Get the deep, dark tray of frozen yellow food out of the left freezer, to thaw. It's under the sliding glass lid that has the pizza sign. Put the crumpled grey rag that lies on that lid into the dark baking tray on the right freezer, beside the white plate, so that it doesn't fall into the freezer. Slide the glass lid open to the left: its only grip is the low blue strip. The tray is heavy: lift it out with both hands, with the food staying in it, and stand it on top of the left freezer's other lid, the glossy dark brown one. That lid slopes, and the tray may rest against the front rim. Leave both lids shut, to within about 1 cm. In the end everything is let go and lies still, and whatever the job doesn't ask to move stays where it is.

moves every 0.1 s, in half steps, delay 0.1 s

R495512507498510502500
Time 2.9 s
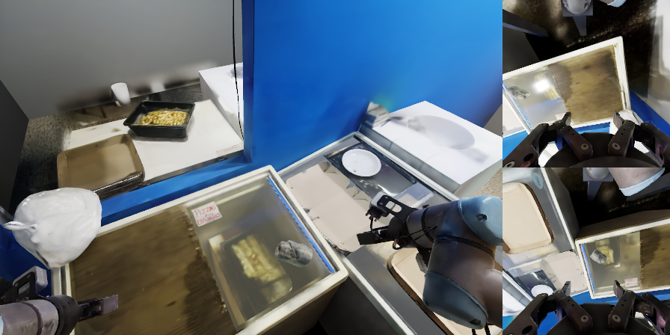C543 R583648341487588546403499474087 L411651297490589544403501478087

R490524512497520504500
R477548527493538507500
R469568537490554509500
R459588548488570512500
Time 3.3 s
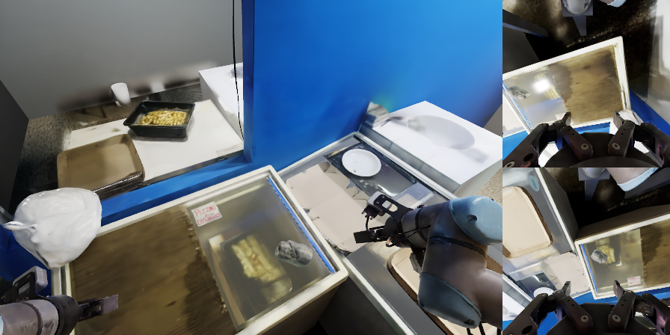C543 R582650342489588546402498481087 L411651297490589544403501478087

R452602555485582514500
R447612560485590514500
R443616561485594516500
R441618563485596516500
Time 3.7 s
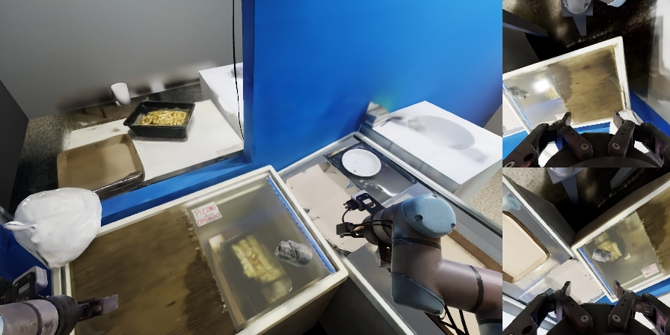C543 R577662349498591542401492514087 L411651297490589544403501478087

R441620563485598516500
R441620563485598514500
R441622563484598513500
R441620563484598513500
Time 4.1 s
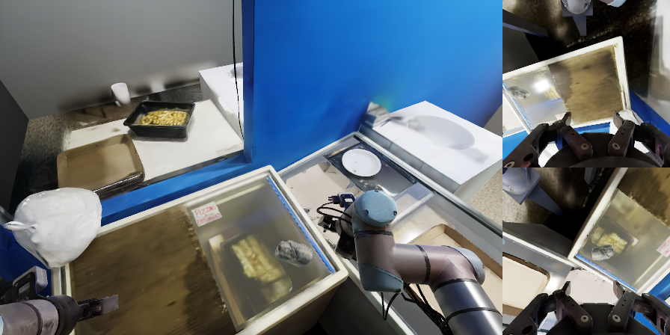C543 R570676356508594534416488552087 L411651297490589544403501478087

R441618563485598514500
R441618563485598516500
R441620563485598516500
R441620563483598515500
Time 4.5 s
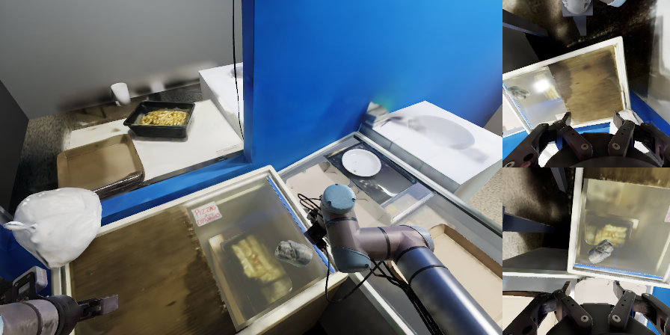C543 R563691364514596523445488582087 L411651297490589544403501478087

R441620563483598515500
R441620563483596515500
R441620563483596515500
R446610558485588514500
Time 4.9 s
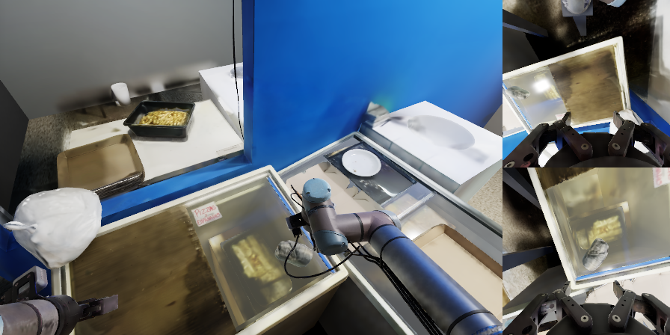C543 R556705371514598510483492598087 L411651297490589544403501478087

R450600552486580512500
R461578540488562508500
R471558529491548507500
R481538519495530505500
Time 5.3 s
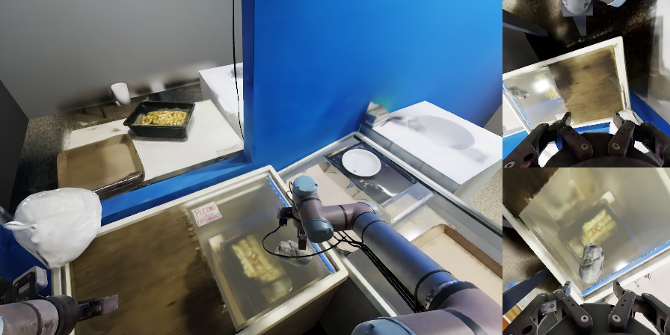C543 R550717378511599500517498599087 L411651297490589544403501478087

R488522512497518504500
R493512507498510502500
R495506503
R498502502
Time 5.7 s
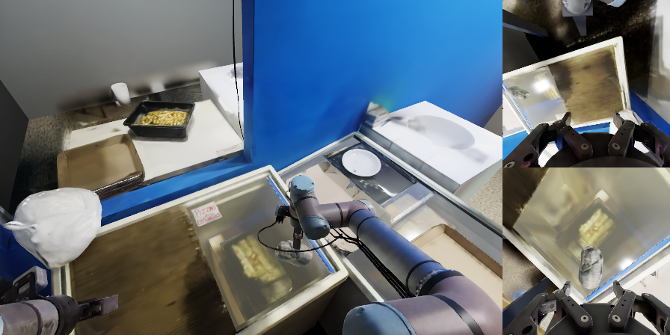C543 R548720379509600498527500596087 L411651297490589544403501478087

hold
hold
hold
hold
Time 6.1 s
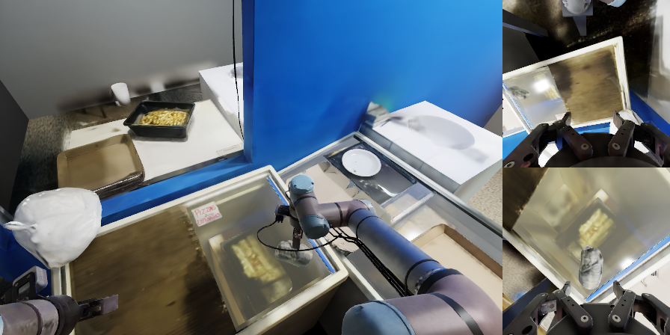C543 R548721379509600497528500596087 L411651297490589544403501478087

hold
R500524502502504500500
R501546504502510500500
R501578506502518502500
R501604506502522502500
R503606507500520502500
R503602505500516502500
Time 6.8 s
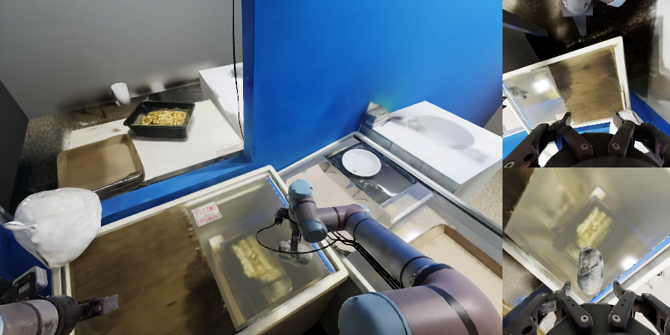C543 R548728380508600497533500594087 L411651297490589544403501478087

R504592501500510502500
R506584499500506500500
R507580497
R507576497
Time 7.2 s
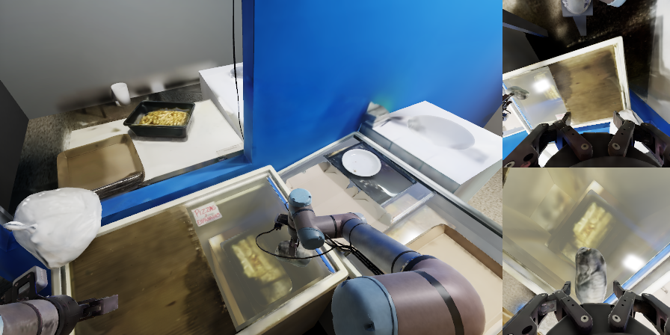C543 R548740381507600497538500593087 L411651297490589544403501478087

R507572497
R507568497
R507550497
R505534497
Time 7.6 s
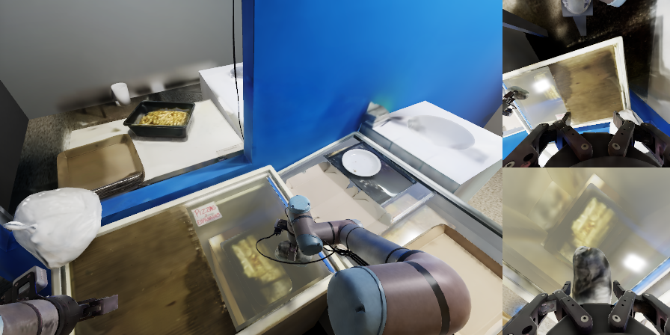C543 R548748381508600497538500592087 L411651297490589544403501478087

R504520499500500500460
R502510498500500500460
R502504498500500500460
hold
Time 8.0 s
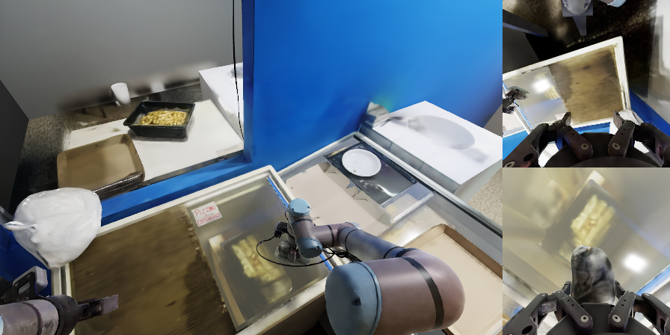C543 R549752380508600497538500592083 L411651297490589544403501478087

R500500498500500500460
R500498500500500500460
R500498500500500500460
hold
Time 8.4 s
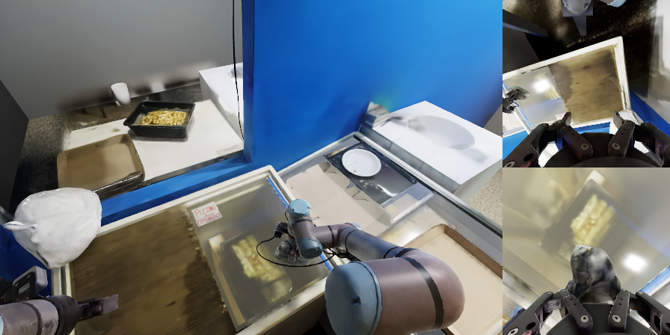C543 R549752380508600497538500592077 L411651297490589544403501478087

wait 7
R504476503
R507454505
R516410513
R523370520
R543342536500500500460
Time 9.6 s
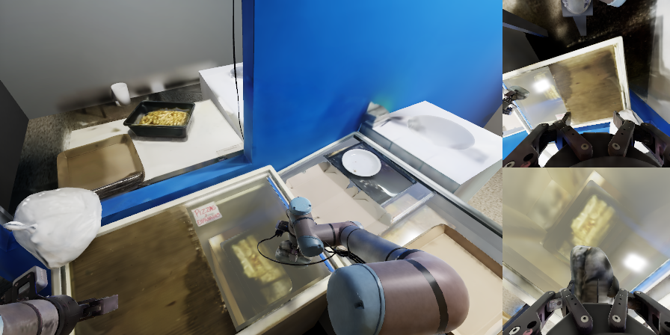C543 R550748380508600497538500592070 L411651297490589544403501478087

R561322547500500500460
R593330571503488496460
R623344590504476490460
R650380611504464487460
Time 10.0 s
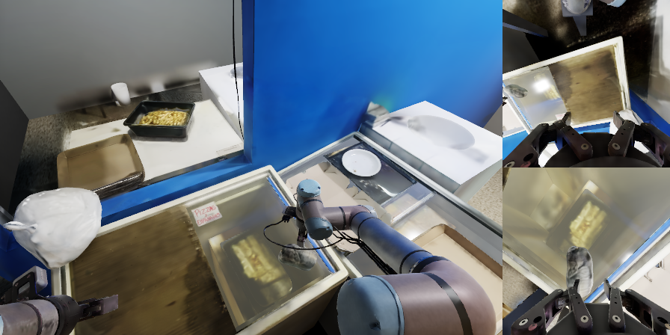C543 R557729386508600497537500593051 L411651297490589544403501478087

R670412624505456483460
R684442633505454483460
R692466638505452481474
R695478641505452481486
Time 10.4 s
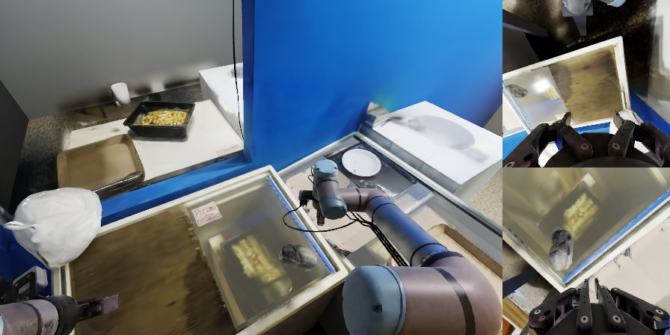C543 R576718400515599500521496598012 L411651297490589544403501478087

R697484643505452481490
R699486643505452481500
R699488643505452481500
R699488643505452481500
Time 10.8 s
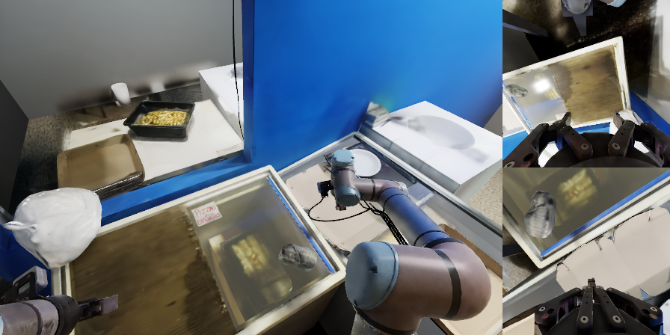C543 R600716417522597506501493600001 L411651297490589544403501478087

R698488645505452481500
R698488645505452481500
R698488645505452481500
R699492643505450481500
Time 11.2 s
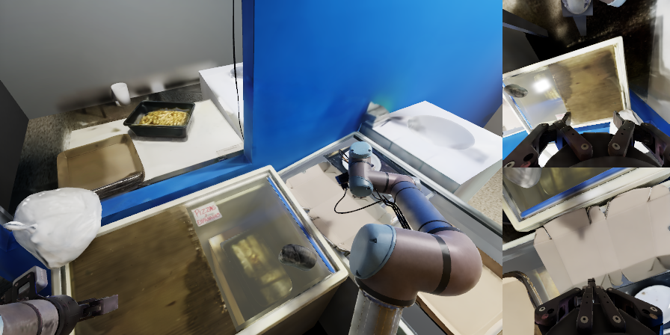C543 R624716435527595513480492598001 L411651297490589544403501478087

R697494643505450481500
R693508640505456483500
R690520638505460485500
R672534625502472488500
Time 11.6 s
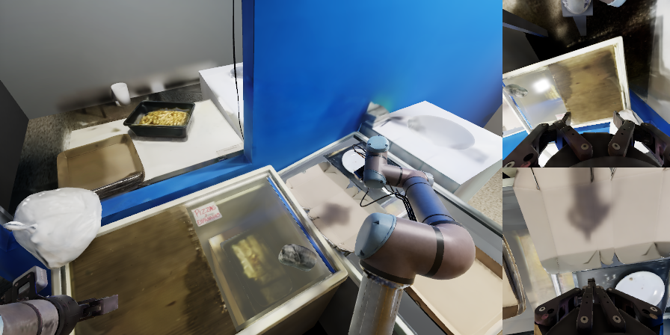C543 R647716452531593521460493591001 L411651297490589544403501478087

R655544612501482492500
R621544588501490496500
R594540567
R560528543
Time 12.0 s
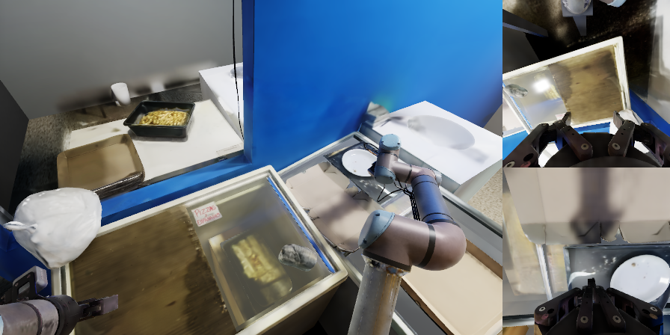C543 R667721466532591525452494587001 L411651297490589544403501478087

R536516526
R518506513
R507500507
R503496505
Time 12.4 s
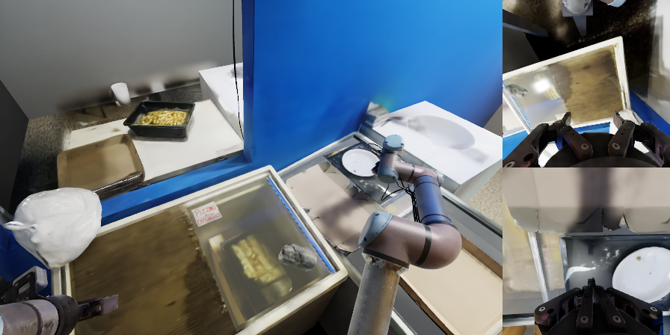C543 R672725470532591525451494587001 L411651297490589544403501478087

R500494502
R500494502
R500496502
hold
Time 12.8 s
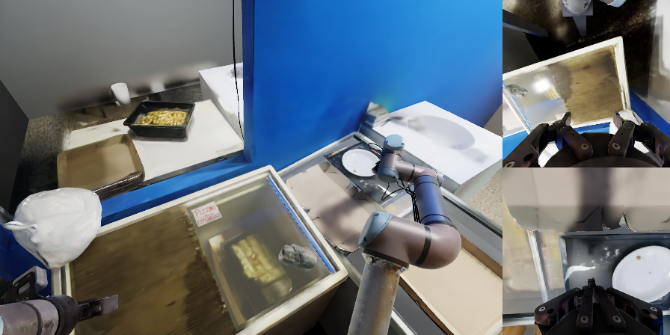C543 R673724470532591525451494587001 L411651297490589544403501478087

hold
hold
hold
R484500487500504500540
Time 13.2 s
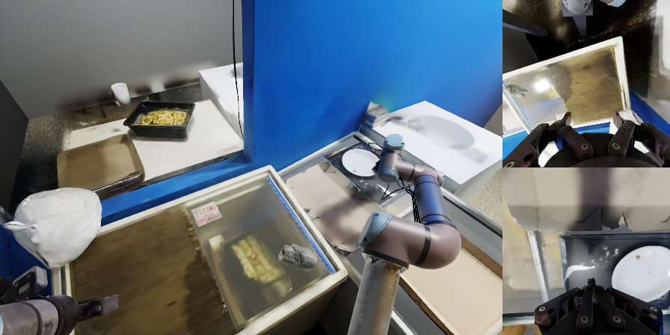C543 R673724470532591525451494587001 L411651297490589544403501478087

R468500476500506502540
R435498450499512504540
R409490430499516506540
R375492402498522510540
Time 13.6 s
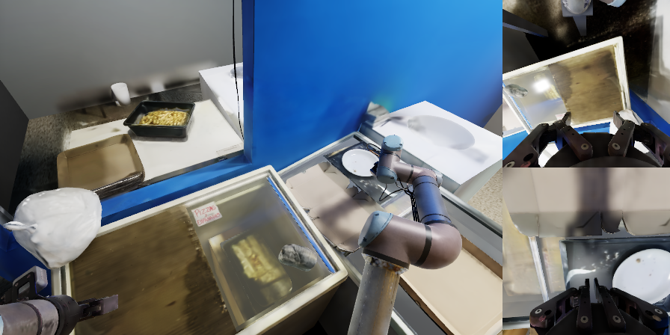C543 R669725468532592524453493588020 L411651297490589544403501478087

R348492381496528511540
R328492365496532511540
R316492355496534513540
R311492350496534513539
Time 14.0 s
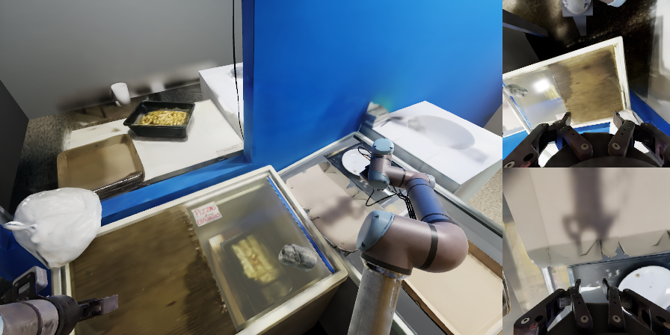C543 R652724455530593519463493593055 L411651297490589544403501478087

R309494348496534513525
R307494347496534513511
R307494347496534513507
R307494347496534513500
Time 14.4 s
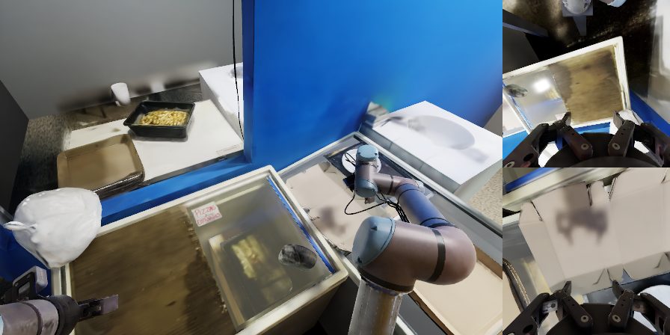C543 R629724437527595513477493597086 L411651297490589544403501478087

R307494345496536513500
R307494345496536513500
R307494345496536513500
R307494345496534513500
